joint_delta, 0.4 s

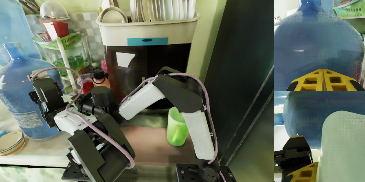R joints 75 113 67 47 6 90, 167 321 248, 36 93 2, 1 2 -100, 8. L joints 53 36 21 25 6 -1, 190 458 316, 67 73 15, 74 -68 0, 0. Camera -259 1 559, 85 8 -52, 7 -100 -3

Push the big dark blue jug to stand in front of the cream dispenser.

R486566571498493501492 L502554530528510500500
